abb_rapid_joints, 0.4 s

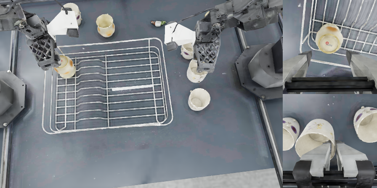R joints -9 -13 42 -1 60 2, 35 -217 109, 0 0 -100, 99 -15 0, 5. L joints 21 -19 43 3 60 9, 92 234 131, 4 -8 -100, -98 -19 -2, 61. Camera -298 -9 794, 33 -2 -94, -11 -99 -2
T_ROB_R: MoveAbsJ [-9.5,-13.0,42.0,-0.9,60.0,2.2], vmax, fine, tool0;
T_ROB_R: g_MoveTo 4.8;
T_ROB_L: MoveAbsJ [20.6,-18.6,43.1,2.7,60.4,8.8], vmax, fine, tool0;
T_ROB_L: g_MoveTo 61.3;

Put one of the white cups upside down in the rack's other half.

T_ROB_R: MoveAbsJ [-8.0,-29.2,42.7,-1.3,56.3,1.9], vmax, fine, tool0;
T_ROB_R: g_MoveTo 0.0;
T_ROB_L: MoveAbsJ [17.6,-34.0,44.0,0.7,54.8,7.9], vmax, fine, tool0;
T_ROB_L: g_MoveTo 62.2;
